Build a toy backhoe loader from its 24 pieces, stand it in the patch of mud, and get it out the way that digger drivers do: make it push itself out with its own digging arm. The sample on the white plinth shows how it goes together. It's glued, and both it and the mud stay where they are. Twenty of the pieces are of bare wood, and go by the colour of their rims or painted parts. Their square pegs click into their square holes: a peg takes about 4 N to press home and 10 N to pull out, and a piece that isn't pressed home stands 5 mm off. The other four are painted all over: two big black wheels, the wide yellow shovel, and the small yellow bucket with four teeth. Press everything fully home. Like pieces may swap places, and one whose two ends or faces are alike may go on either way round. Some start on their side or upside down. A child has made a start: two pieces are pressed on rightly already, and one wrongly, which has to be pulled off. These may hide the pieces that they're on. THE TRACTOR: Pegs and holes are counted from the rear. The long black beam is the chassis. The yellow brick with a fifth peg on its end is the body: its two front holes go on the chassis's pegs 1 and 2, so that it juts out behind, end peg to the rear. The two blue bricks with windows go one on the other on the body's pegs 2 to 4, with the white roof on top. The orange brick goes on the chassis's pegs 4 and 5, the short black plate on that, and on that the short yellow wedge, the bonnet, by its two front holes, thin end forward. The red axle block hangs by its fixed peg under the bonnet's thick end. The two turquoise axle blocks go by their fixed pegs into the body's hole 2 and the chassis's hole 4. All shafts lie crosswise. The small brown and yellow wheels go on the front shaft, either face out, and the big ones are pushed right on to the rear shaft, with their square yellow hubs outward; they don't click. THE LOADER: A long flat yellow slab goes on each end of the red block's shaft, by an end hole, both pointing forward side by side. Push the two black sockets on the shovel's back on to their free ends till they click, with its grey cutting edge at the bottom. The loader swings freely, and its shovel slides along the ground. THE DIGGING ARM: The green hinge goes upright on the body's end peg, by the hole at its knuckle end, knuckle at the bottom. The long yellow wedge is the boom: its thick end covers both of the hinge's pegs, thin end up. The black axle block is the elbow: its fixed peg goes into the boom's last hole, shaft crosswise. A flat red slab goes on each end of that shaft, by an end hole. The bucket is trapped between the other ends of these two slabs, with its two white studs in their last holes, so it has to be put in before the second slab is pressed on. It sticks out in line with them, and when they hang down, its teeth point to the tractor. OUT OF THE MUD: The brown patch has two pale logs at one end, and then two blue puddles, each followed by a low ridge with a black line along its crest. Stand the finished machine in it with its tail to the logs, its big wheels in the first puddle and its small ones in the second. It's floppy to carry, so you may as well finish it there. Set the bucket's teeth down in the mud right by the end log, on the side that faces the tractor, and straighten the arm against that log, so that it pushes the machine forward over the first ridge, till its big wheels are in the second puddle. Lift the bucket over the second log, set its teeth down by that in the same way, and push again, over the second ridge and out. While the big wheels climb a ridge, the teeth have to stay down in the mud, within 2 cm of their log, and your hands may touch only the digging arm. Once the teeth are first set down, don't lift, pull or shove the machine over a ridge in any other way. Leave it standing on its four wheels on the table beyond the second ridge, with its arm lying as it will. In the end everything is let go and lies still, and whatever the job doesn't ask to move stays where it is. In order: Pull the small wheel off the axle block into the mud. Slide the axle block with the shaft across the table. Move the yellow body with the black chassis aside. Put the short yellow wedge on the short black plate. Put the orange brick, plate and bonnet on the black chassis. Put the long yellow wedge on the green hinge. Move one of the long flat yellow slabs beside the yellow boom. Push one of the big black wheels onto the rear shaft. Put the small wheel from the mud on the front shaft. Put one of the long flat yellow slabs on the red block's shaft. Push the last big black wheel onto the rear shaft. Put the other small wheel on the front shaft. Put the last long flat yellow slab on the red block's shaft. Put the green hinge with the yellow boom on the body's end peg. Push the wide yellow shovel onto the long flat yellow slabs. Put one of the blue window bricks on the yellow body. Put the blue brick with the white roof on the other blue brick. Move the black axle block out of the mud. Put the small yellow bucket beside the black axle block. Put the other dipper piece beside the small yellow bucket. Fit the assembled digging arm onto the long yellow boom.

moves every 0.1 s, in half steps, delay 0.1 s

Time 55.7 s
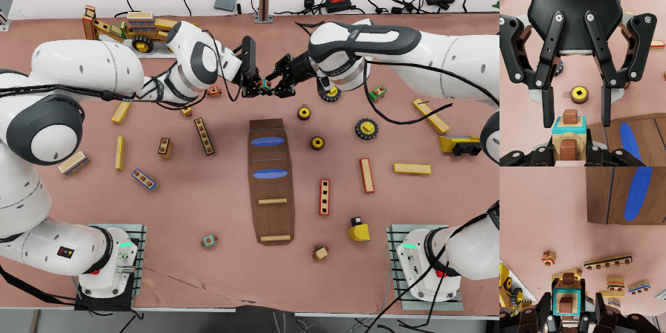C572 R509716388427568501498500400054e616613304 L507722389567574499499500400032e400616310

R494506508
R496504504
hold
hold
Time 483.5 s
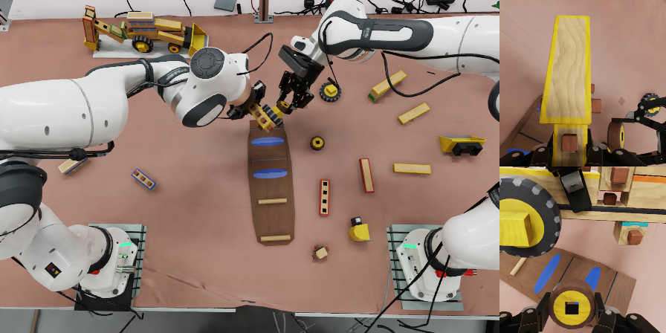C572 R522723371451571450453527584052e631629324 L499710363526594524573465559032e398601280

R452416484470500540490 L501462416504490490490
R456420486474500538490 L499466424504492490490
R468434494480498532490 L495476446504494492490
R472440494482498530490 L492480454504496494490
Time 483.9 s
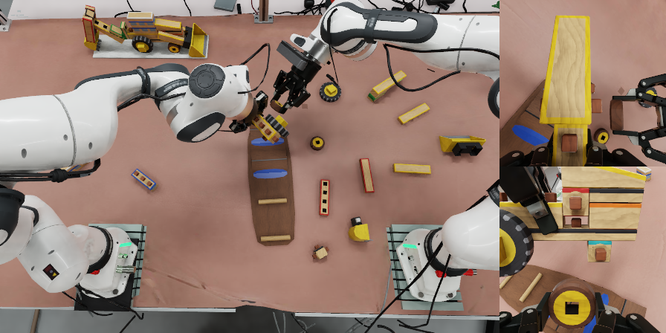C572 R516717367443559443452532581052e633632327 L501705351527593526568463563032e394598274

R472442492484498530490 L492482462504496494490
R470444492484500528490 L496484464502496494490
R474446492486500526490 L496484464502498494490
R476452494490498524490 L496484468502498494490
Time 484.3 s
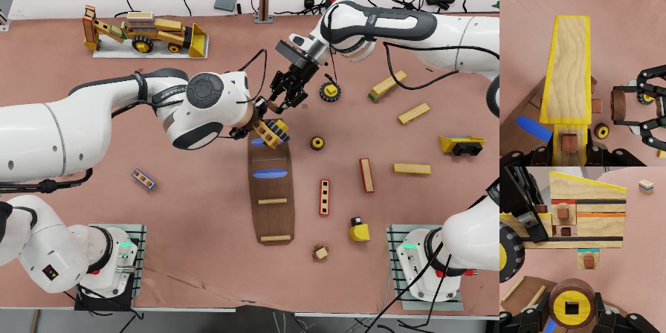C572 R513714365440553440450534579052e634634328 L501703347528592527566462565032e392597271

R478456494492498522490 L494486470504498494490
R478460494492498522490 L494486472504498494490
R480462496492500520490 L494488476
R482464496494500520490 L496488478
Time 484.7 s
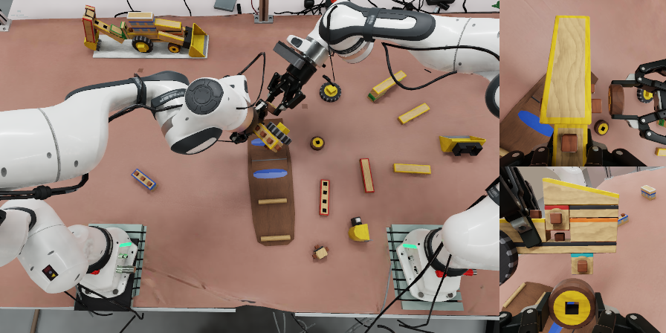C572 R511713364439550438449535579052e634635329 L502702344528592527564461566032e390597269

R482468496494500518490 L496488480
R484468498496500518490 L496490484
R484468500496500518490 L496490486
R486468500496500518490 L494492488
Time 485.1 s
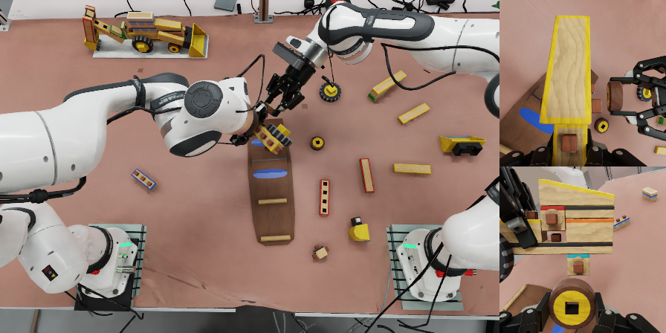C572 R510713363439549438449536578052e633636329 L502701342528592528564461566032e390596268

R486468502498500518490 L494492490
R486468502498500518490 L494492490
R486468502498500516490 L494492490
R490472504498500514490 L494494490
R496480504498502510490 L494496492
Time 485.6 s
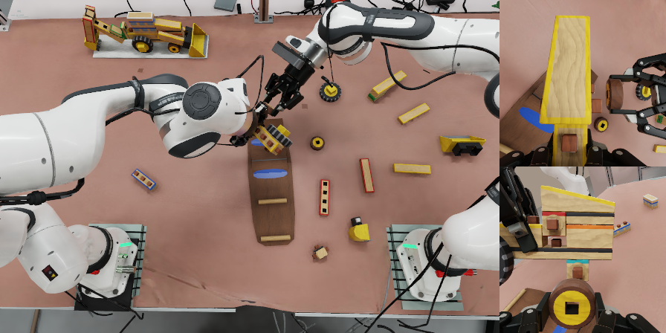C572 R509711362437546437447534578052e634636329 L502701341529591528564460566032e389596267

R500488506498502506490 L496498496
R502494504
L502500504
L504500504
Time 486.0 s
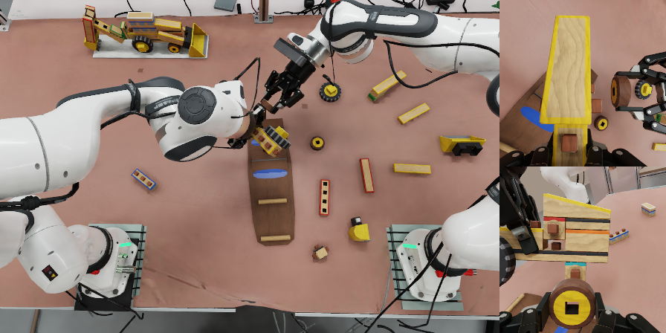C572 R508709363435543438446532578052e635636329 L501700340530591529564458565032e388596266

R500500496 L504502504
L504502504
L504502504
L504502504
R496500496 L504502504
R490498492 L504502504
R482498488498502498490 L504502504
R474498484 L504502504
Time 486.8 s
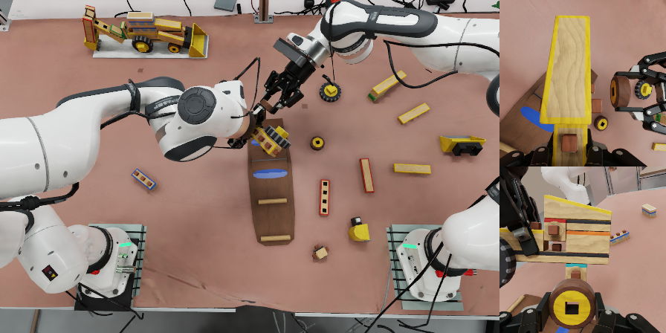C572 R508708363435542437446532578052e634636330 L501700340530591529564458565032e387596266

R472500484 L504502504
R474502486498504494490 L504502504
R476504490498504494490 L504502502
R478506490498506494490 L504502502
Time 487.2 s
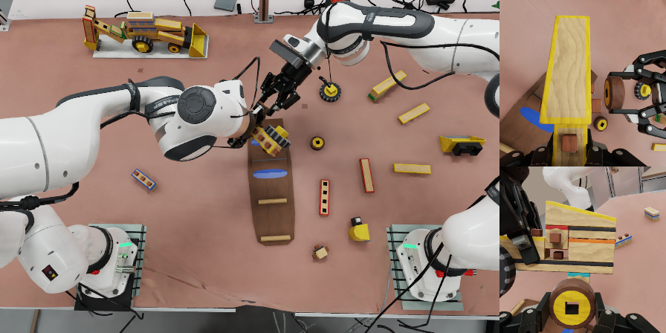C572 R505707360435541436445532577052e633636329 L501700341530591529563458565032e388596266

R482506492498506494490 L504502500
R484508494500506494490 L504502500
R486510494500504494490 L504502500
R488510494500504494490
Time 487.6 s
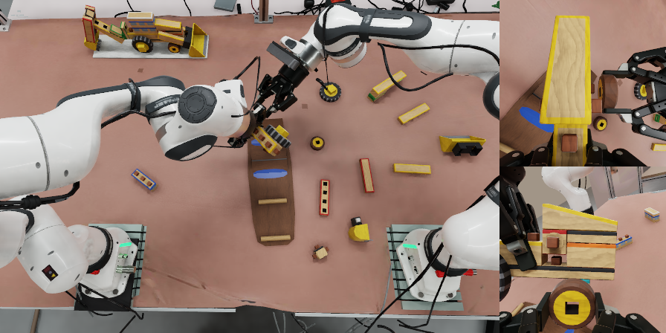C572 R503707359434541437446533577052e632636329 L501700341530591529563458565032e388596266

R490510496500504494490
R492508498500504494490
R492508500498504494490
R494508500498504494490
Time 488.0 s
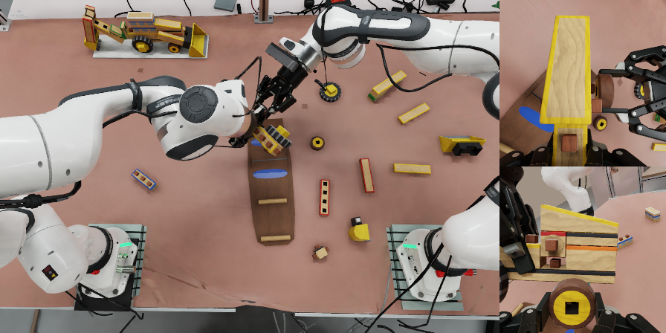C572 R502708358435541437446533577052e632636329 L502700341530591529564458565032e388596267

R494506500500504496490
R496506500
R500504500
hold
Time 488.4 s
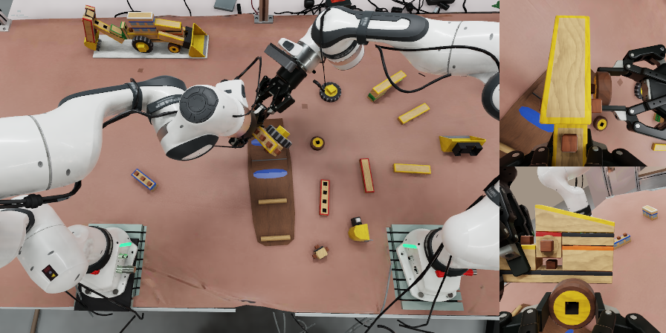C572 R501708359434542438448534578052e632636329 L501700341530591529564459565032e388596267

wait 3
R504502500
R504502500
R506502502
R506502500
R504502500
R504502498
R502500498
R500500498
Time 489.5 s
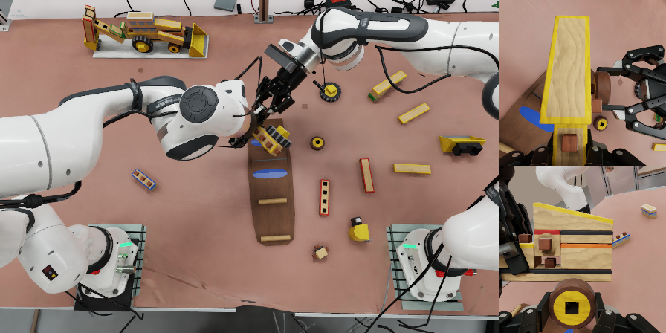C572 R501709359434542438448534578052e632636329 L501701341530591529564459565032e388596267

hold
R500500500
hold
R500500500
R500500500
R500500498
R500500498
R500500498
R500500498
R498500498
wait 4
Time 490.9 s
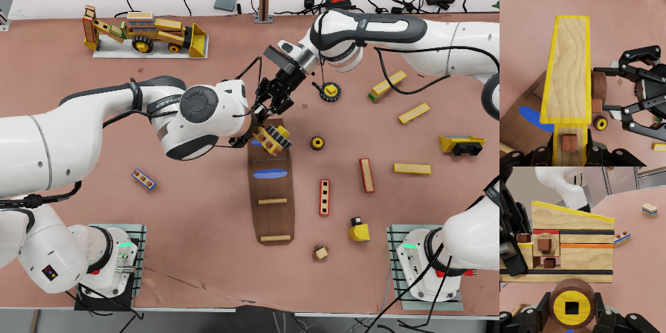C572 R501710358434542438448534578052e631636329 L502700341530591529564459565032e388596267

hold
R496502494 L500496502
R494504492 L502494504500500498490
R492504488 L506490506
R490504486498498500490 L510486510502500496490
R490506482 L512482512504502494490
R488506480 L516478514504502494490
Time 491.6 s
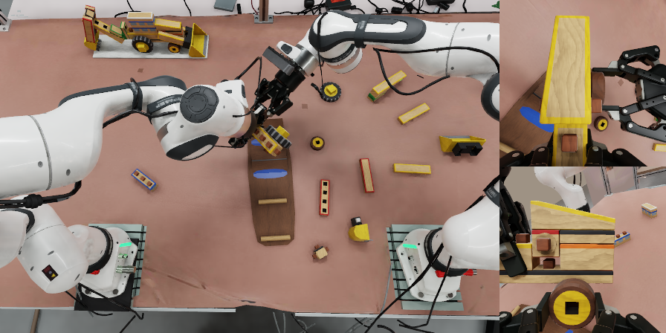C572 R500710357434543438449534579052e631636329 L501701341530591529564459565032e388596267

R488508478 L518476516504502492490
R488508478 L522474518506502492490
R488508476498496500490 L524470520506502492490
R486508474 L528466524508504490490
R486508474 L528466524508504490490
R486508474 L528466524508504490490
R486508474 L528466524508504490490
R486508474 L528466524508504490490
R490506478 L522474518506502492490
R492504484 L518478516504502494490
R494504486 L514482514504502494490
R494502488 L512486510502500496490
R496502492500498500490 L508490508
R498500496 L504494504
R498500496 L504494504500500498490
R500500498 L502496502
R500498500 L500500500
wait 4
R502498502500498500514
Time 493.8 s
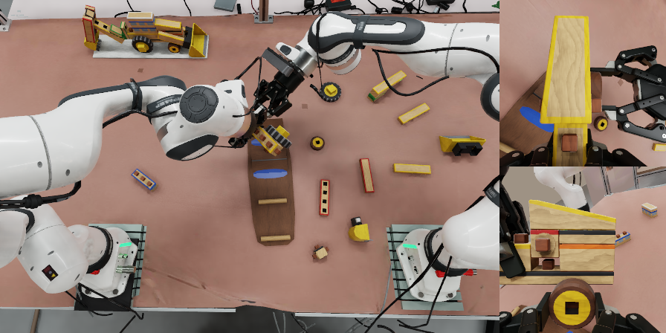C572 R499710357434543438449534579052e631636329 L501700341530591529564459565032e388596266

R504496504500498500512
R504496504500498500512
R504496504500498500507
R512492510 L498502498
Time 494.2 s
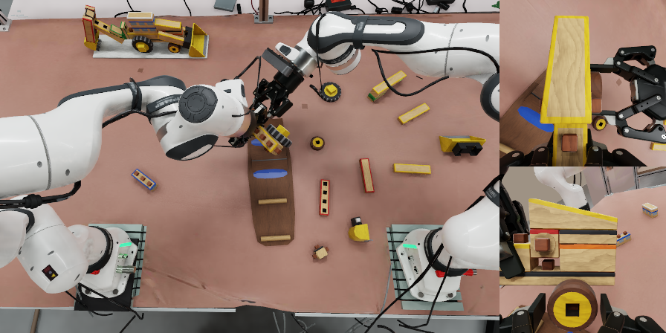C572 R499710356434543438449534579064e631636329 L502700341530591529563458565032e388596266

R518490518 L498504496
R532482532 L498502496
R544474540 L500500496
R550472546 L500500496
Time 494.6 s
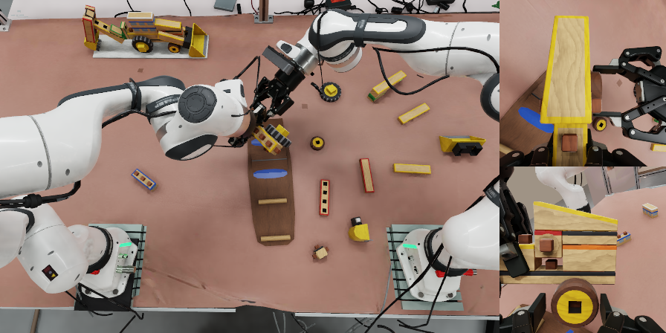C572 R501709358434543438448534578064e631635329 L501700341530591529563458565032e388596266

R554470547
R556484537502500496500
R558500527504500490500
R574516521506500482500
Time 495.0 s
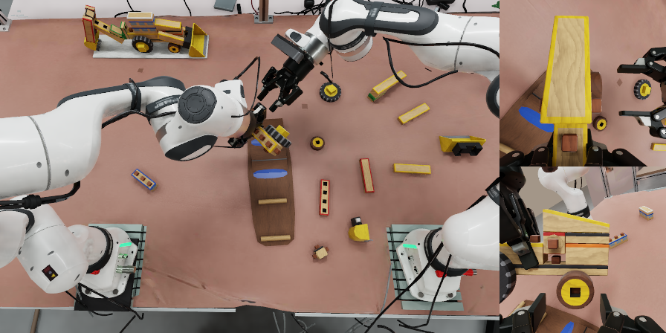C572 R506705363434542438448534578064e633634328 L501700341530591529563458565032e388596266

R590526519510500474500
R580524513508500474500
R590526509510502470490
R598528507510502468490
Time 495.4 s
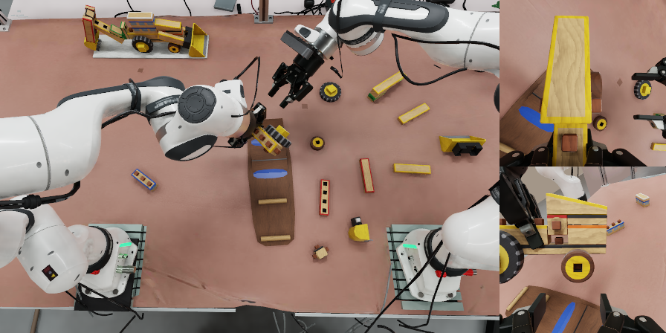C572 R516707368437550440451535580063e636631326 L501700341531591529563458565032e388596266

R608534507512502464491
R590528503508502472500
R592528503508502470500
R598530501510502468500
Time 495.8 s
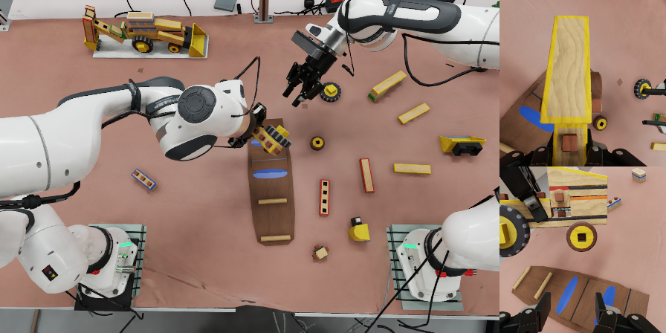C572 R526709369442559443456536582054e637625322 L501700341531591529563458565032e388596266

R608536501512500464500
R588528499508500472500
R592526495510502470500
R596528495510502468500
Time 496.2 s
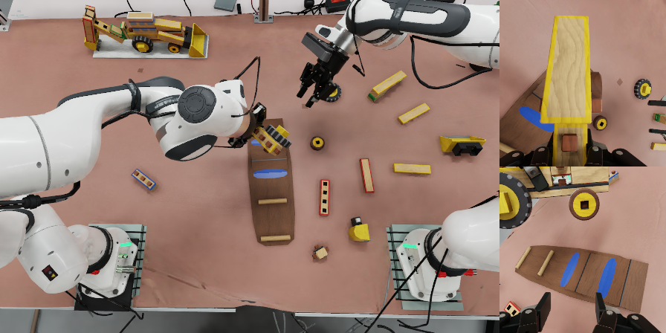C572 R537713370450568447461537584054e638620318 L501700341531591529563458565032e388596266

R608534495512502464500
R588528495510502470500
R592528491510502470500
R596530489512502466500
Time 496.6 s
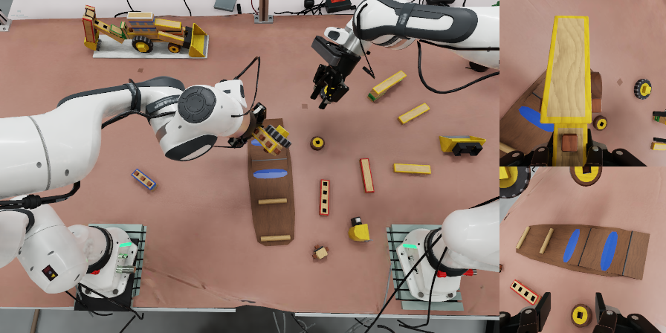C572 R550716370460577451467538586054e639615312 L501700341531591529563458565032e388596266

R608534489514502464500
R586526493512502470500
R586528491514504470500
R592530489514504468500
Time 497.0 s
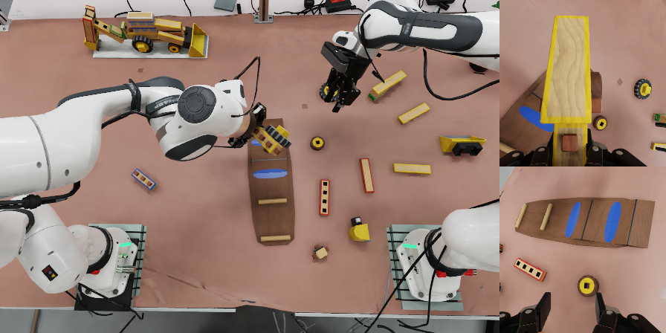C572 R560719369469583454472538588054e638611307 L501700341531591529563458565032e388596266

R602536487516504464500
R610536481516504460500
R612536479518504460500
R608534477518502460500
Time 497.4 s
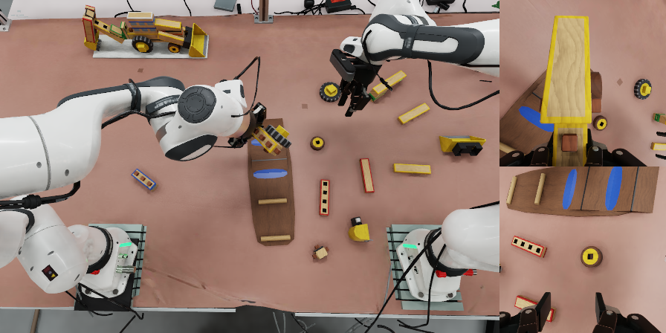C572 R574723367483590459480537591054e637607301 L501700341531591529563458565032e388596266

R608534473518502460500
R606532469518502460500
R600532469518502462500
R600530467520502460500
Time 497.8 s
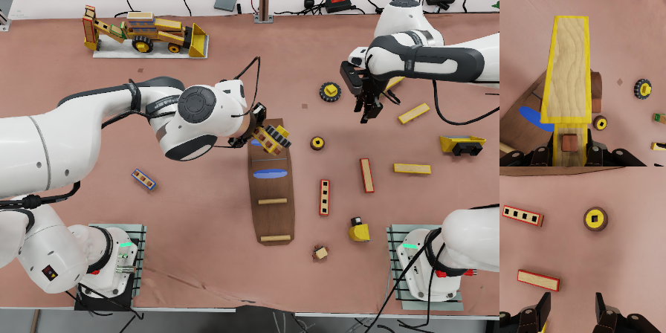C572 R586727364496594465486534593054e635603294 L501700341531591529563458565032e388596266

R600530465520502460500
R592528465520500462500
R590528461520500460500
R590528457520500460500
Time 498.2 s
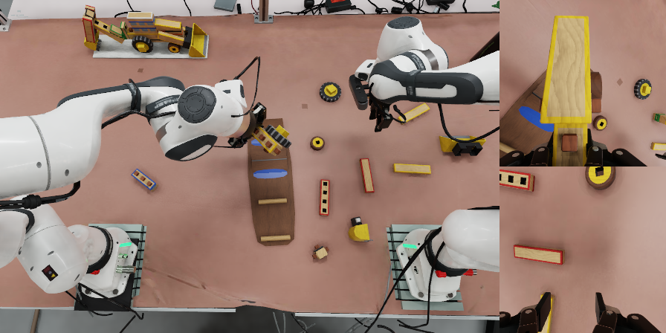C572 R600732358512595471494530595054e634601287 L501700341531591529563458565032e388596266

R580526459518500462500
R580526457518498462500
R580526455520498462500
R572524459518498464500
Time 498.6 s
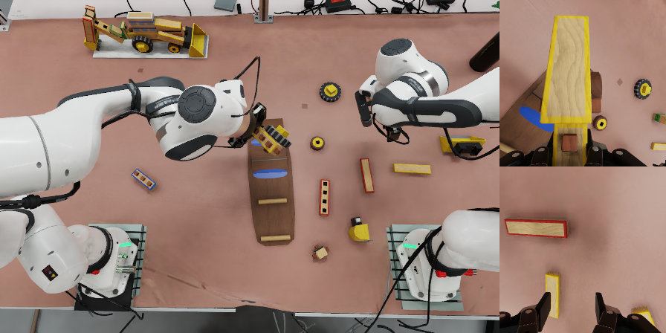C572 R613736351531592478501523597054e631599281 L501700341531591529563458565032e388596266

R570526453520498464500
R570526451520496462500
R560522455518496466500
R554522455518496468500
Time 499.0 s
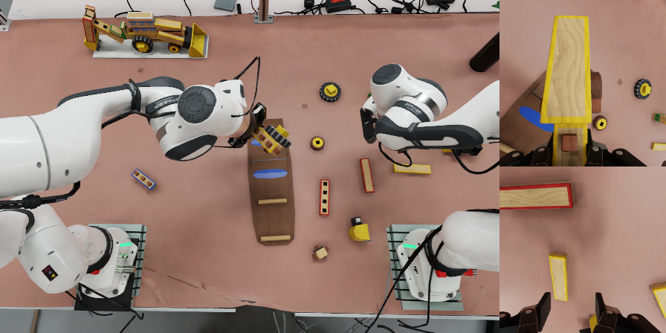C572 R622740344546587483505517598054e630598278 L501700341531591529563458565032e388596266

R546518460518496470500
R540516464516494472500
R528510476512494480500
R522508480510494482500
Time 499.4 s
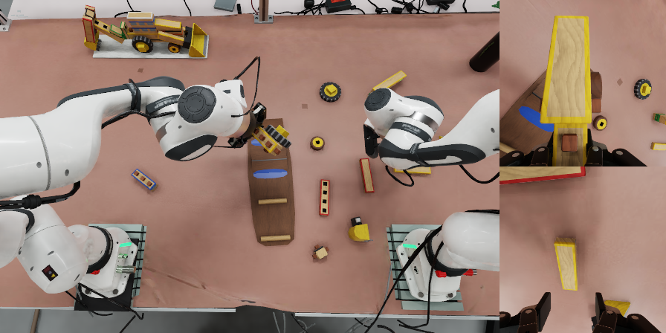C572 R631744336559580488509508599054e629598277 L501700341531591529563458565032e388596266

R520506484508494482500
R518506486508494484500
R514508486508494486500
R508510492506492490500
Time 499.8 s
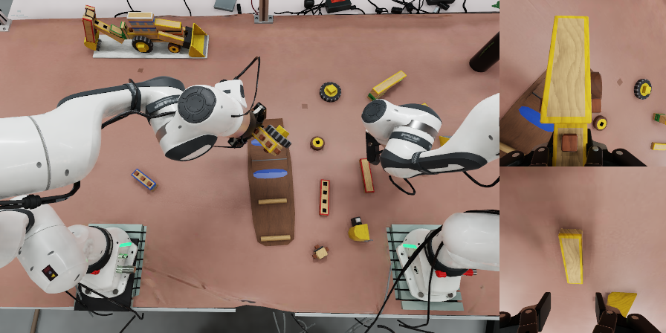C572 R634745333564576490510505599054e629598277 L501700341531591529563458565032e388596266

R506510494504492490500
R506510494504494490500
R506510494504494490500
R502512494504494490500
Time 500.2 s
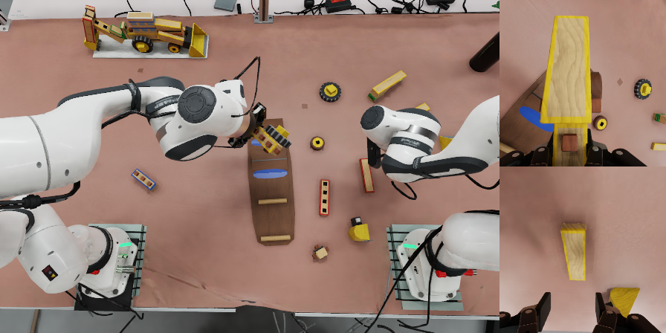C572 R636745331567574492510502599054e629598277 L501700341531591529563458565032e388596266

R502514494504494490500
R498514496502494492500
R494514500500494496500
R494512502500492498500
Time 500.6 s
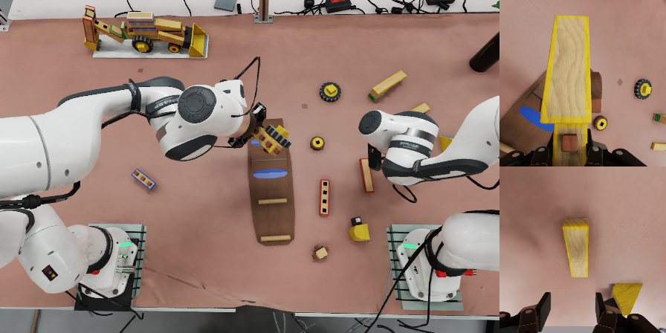C572 R638745329570571492510500599054e629598278 L501700341530591529563458565032e388596266

R494510504500492498500
R494510506502492498500
R494510506502492498500
R492510502
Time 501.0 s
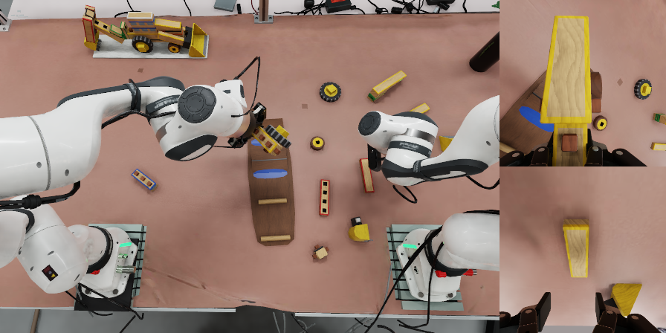C572 R638745330570571494509500600054e629598279 L501700341530591529563458565032e388596266

R494510500
R496506500
hold
hold
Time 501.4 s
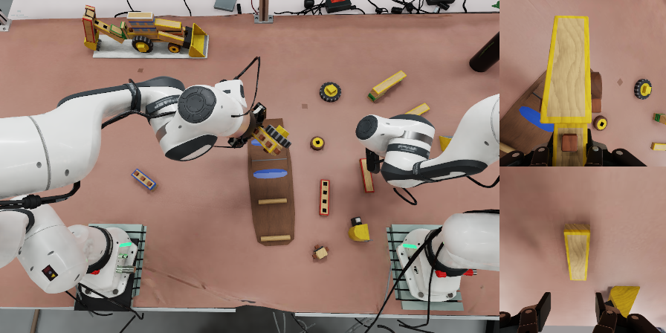C572 R637747329571571495507500600054e629599280 L501700341530591529563458565032e388596266

R500498504
R500498504
R500498504
R500498504
R500498504
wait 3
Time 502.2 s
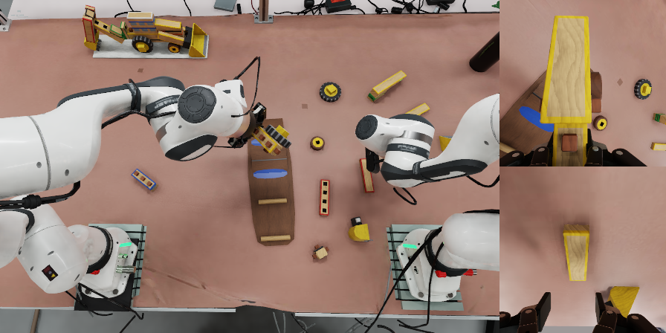C572 R637747330571571495507500600054e629599281 L501700341530591529563458565032e388596266

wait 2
R508506500
R516512500
R530526498
R542542492
R548556486
R550564481496504502500
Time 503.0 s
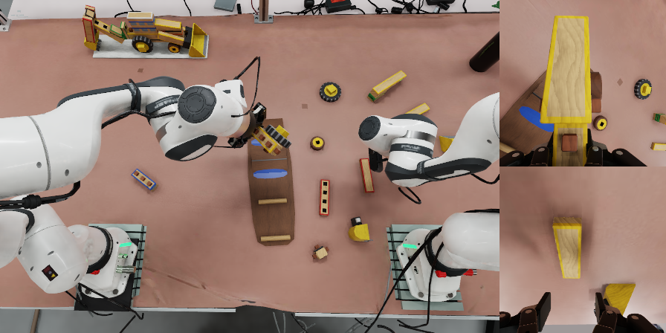C572 R640747332572570498505498600054e630599282 L501700341530591529563458565032e388596266

R546564480494504504500
R538558480494504504500
R530550482496502504500
R524540486
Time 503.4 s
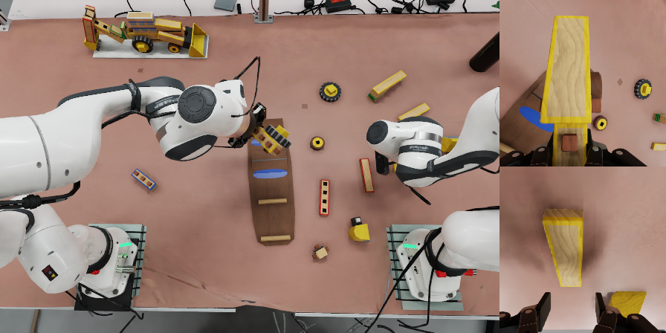C572 R649755331572570496506499600054e634602291 L501700341530591529563458565032e388596266

R518534488
R514528488
R512524488
R510524488
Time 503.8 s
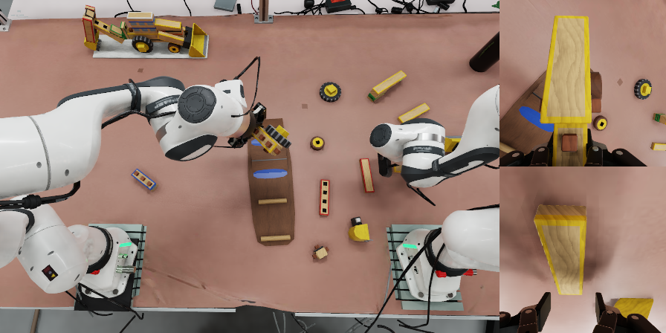C572 R652759330571570497506499600054e637604295 L501700341530591529563458565032e388596266

R512524490
R508522490
R506520488
R504518490
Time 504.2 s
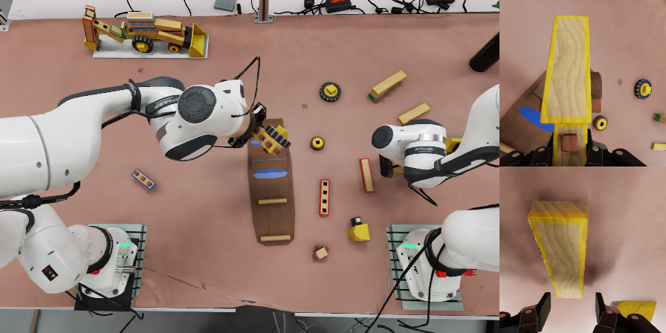C572 R654761330572570497506499600054e638605297 L501700341530591529563458565032e388596266

R502516492
R502514492
R500512492
R500512492
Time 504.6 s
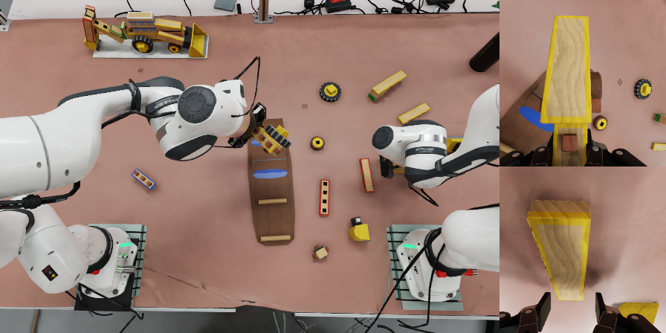C572 R654761330572570497506499600054e638605297 L501700341530591529563458565032e388596266

R500512492
R500512492
R500510492
R500508494
R500504496
hold
